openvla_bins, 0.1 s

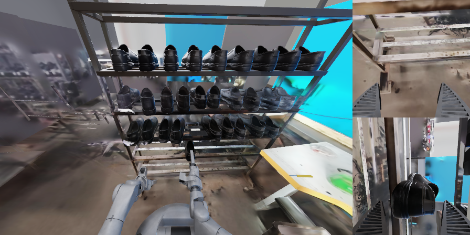R 117 321 810, 3 -41 91, 2 -91 -41, 119. L -215 490 786, -1 44 90, 100 2 0, 119. Base. Camera 559, 1 -84 -54

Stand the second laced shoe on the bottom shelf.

128 130 124 128 128 128 255 128 128 128 128 128 128 252 128 128 128
